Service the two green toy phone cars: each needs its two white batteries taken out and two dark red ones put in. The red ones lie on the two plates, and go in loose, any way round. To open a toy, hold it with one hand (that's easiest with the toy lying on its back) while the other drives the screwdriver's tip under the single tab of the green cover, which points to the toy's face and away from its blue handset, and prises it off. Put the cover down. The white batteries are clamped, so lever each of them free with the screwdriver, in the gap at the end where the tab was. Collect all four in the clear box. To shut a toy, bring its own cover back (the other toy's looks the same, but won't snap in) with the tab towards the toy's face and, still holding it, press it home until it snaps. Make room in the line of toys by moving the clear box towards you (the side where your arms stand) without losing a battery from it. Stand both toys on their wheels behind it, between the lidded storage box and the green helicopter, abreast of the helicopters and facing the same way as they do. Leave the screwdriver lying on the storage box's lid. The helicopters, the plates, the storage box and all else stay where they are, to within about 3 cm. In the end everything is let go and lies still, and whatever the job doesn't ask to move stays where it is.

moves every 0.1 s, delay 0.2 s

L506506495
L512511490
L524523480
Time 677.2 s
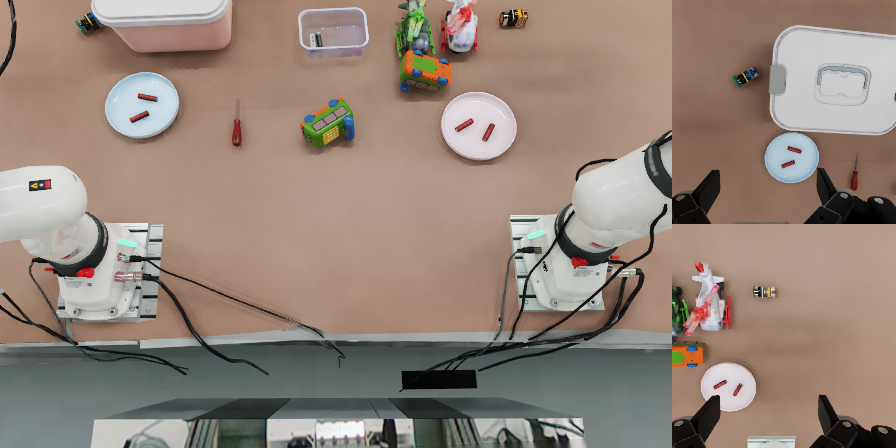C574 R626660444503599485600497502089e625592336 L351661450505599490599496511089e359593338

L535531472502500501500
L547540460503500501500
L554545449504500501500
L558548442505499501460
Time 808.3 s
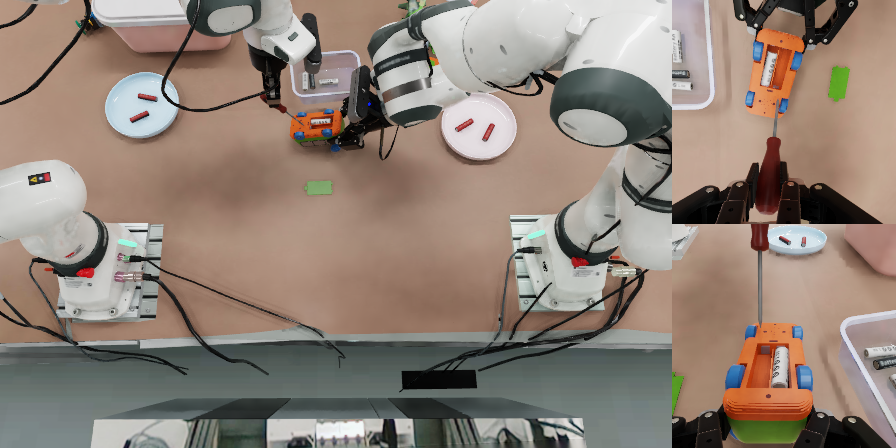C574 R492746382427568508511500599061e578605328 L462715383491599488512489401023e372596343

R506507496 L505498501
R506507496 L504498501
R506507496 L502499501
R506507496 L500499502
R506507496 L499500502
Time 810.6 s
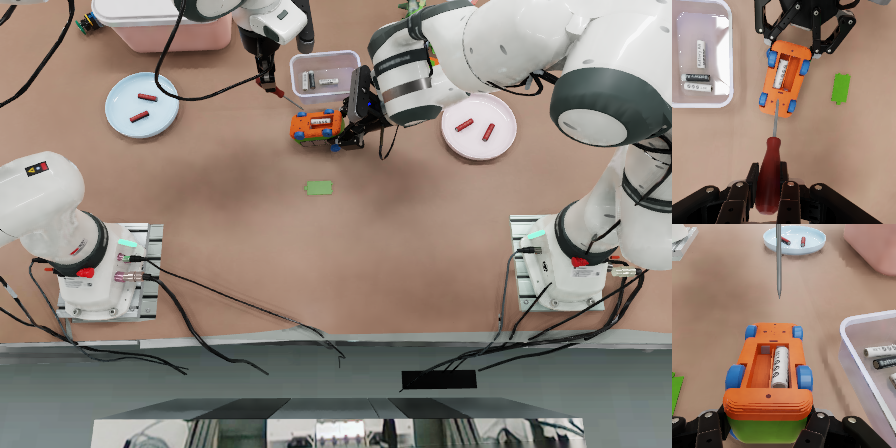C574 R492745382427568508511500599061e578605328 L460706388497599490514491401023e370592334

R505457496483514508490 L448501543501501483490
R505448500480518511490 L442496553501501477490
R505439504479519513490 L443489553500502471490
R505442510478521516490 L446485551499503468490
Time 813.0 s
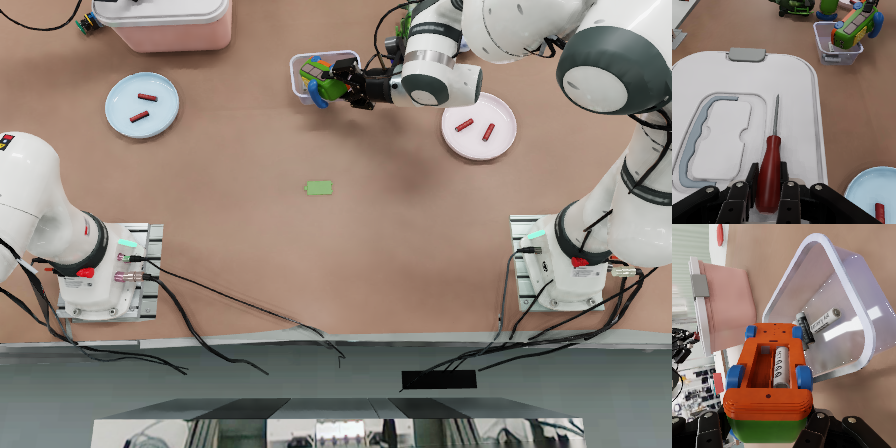C574 R491733405416544532536589473061e583605337 L379716457566575505509499400023e299633344

R494485508486509510490 L503498505501501495526
R494485509486509509490 L503498505501501495526
R495485508486509509490 L503497506501501494516
R495486508485509509490 L503495506501500495500
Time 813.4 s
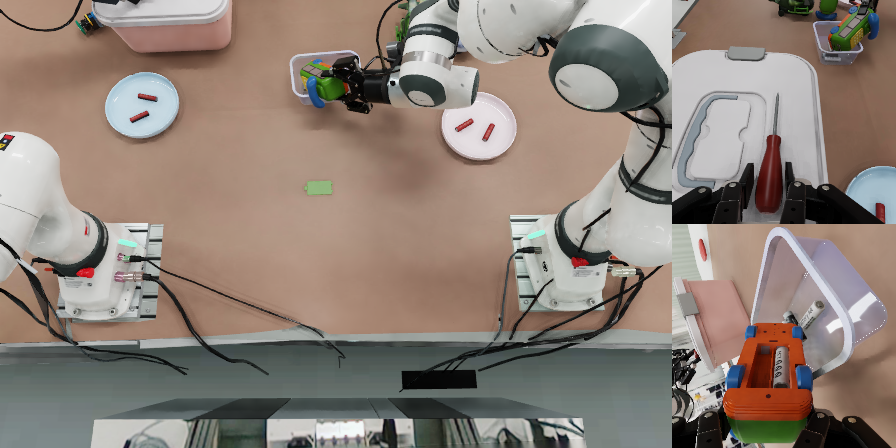C574 R490734406416544532527585456061e582606339 L379717457566575505509499400039e298634344

R496488507485509509490 L502495504501500495500
R497491506485509508490 L496488501500500497500
R497493504484508508490 L489481498
R497494503484508508490 L483475491500502502500
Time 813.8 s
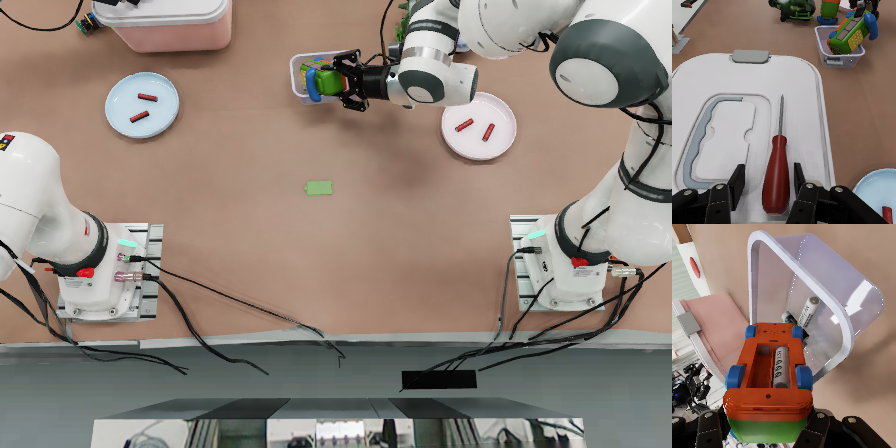C574 R489733409416542533517580442061e582606340 L379717459569572506509500400049e297637344

R498496502483508507490 L479471484500502505500
R498495502484507507490 L483475473500504511500
R498491505484508507490 L488482464501505516500
R498492504484507507490 L494496453500507522500
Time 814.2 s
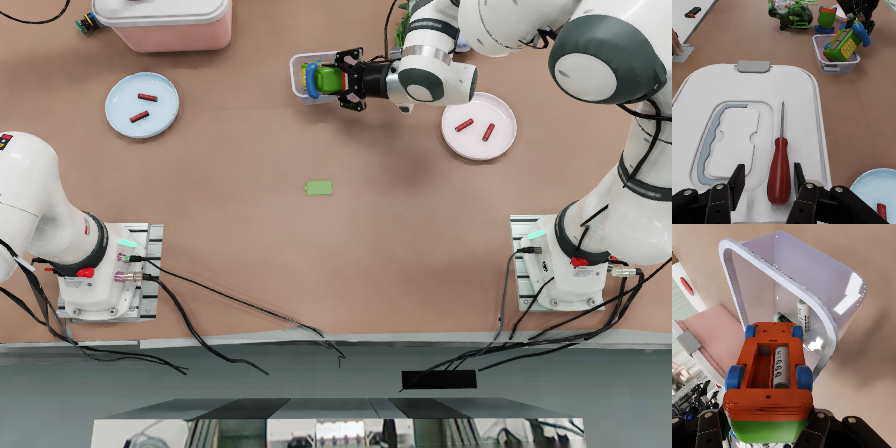C574 R489733410415541534506570429061e583607342 L376710458570571506507501400049e296637342

R499492504484507506490 L497508444499507527500
R499493502487505505490 L496524432499508534487
R499494500489504503490 L493536422500509539487
R499495498493501502490 L490552418500509541488
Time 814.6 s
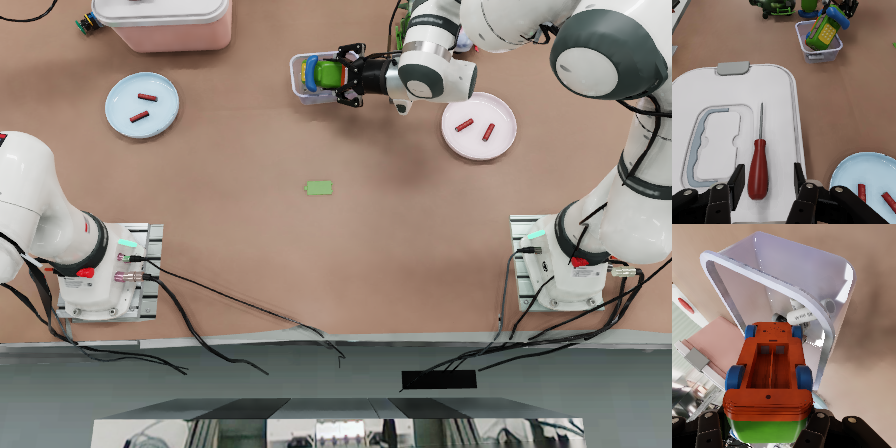C574 R489732412415540535494558419061e583607343 L376706450561579504498506400049e297630336

R498495497496500500490 L488565419501508541500
R498495496 L486572427501506538500
R498495496 L485573435501505534500
R499495496 L483565448500503528500
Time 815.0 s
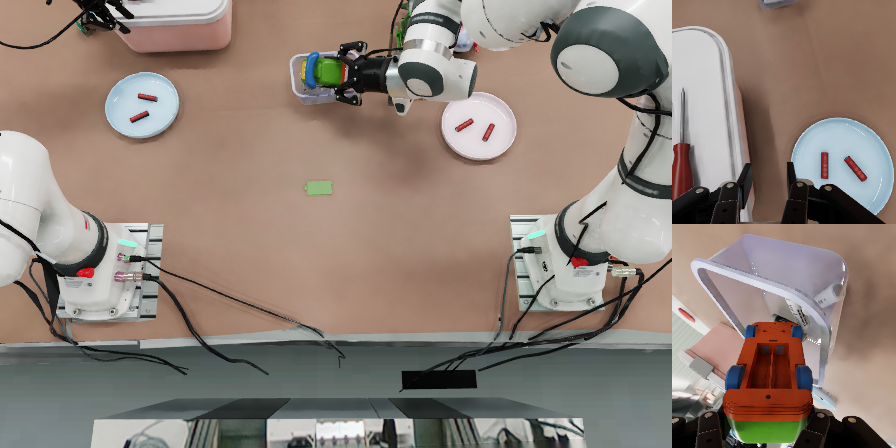C574 R489732413415540535490552415061e584607343 L378716431533594500484506401036e305616330

R499495496 L481558459500502524500
R501495497 L481544472501500518500
R501496497 L483533481501499515500
R502496498 L483521488501498511500
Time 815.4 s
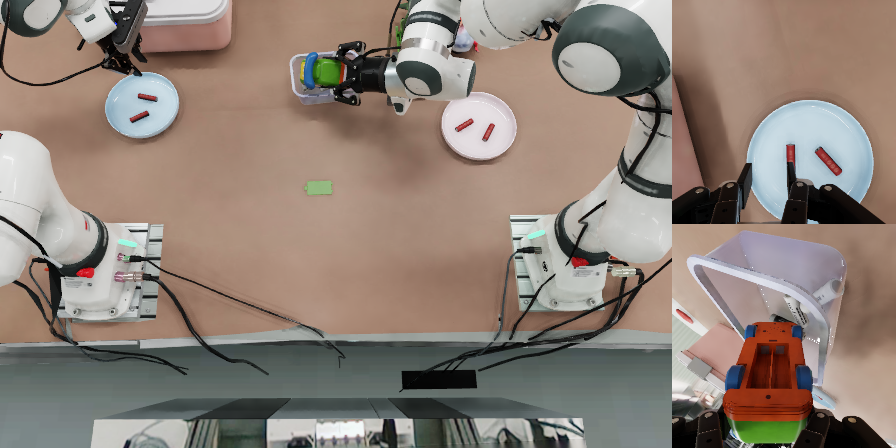C574 R488732413416541534490551415061e584607344 L379733416511599499476502403036e317606331

R501495499 L483514491501497509500
R501495499 L484510493501497507500
R501494500 L484508493501496506500
R501493501 L485508493501496506500
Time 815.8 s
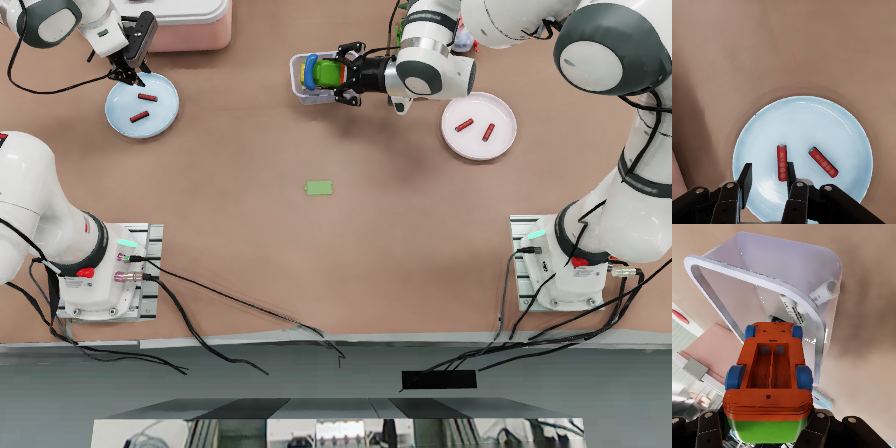C574 R488732412416543533492551414061e584607344 L379738414505600499474500404036e322603334

R501493502 L485508493501496506500
R501494502 L485507493501497506500
R502495501 L486505495501498506500
R502497501 L488502498501499506500
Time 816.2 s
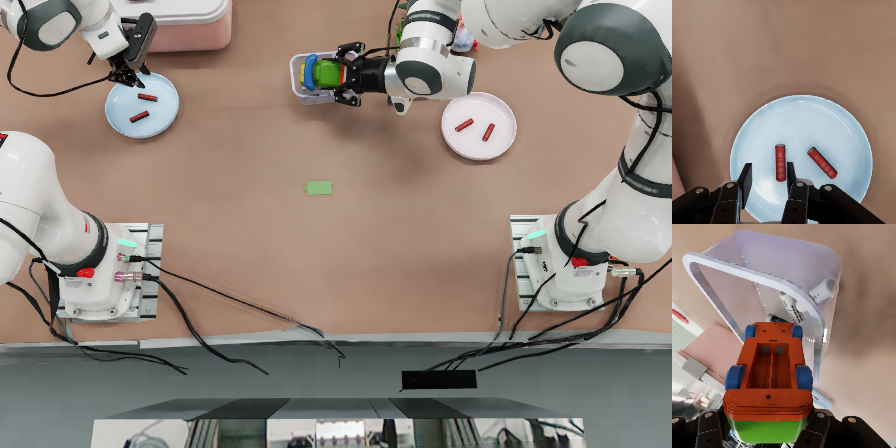C574 R488731412416542533492551414061e585606344 L378739413505600499476500403036e323602334

R502498501 L491500500501500505500
L494499501
L499499501
L502499501
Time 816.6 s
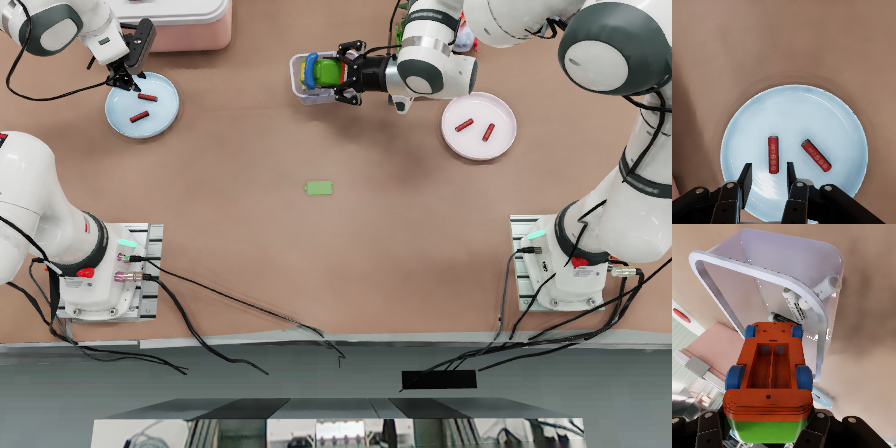C574 R489730412416542533491551414061e585606343 L375740412500600500477500403036e327600333

L504499500
L504499500
L504499500
L503499500
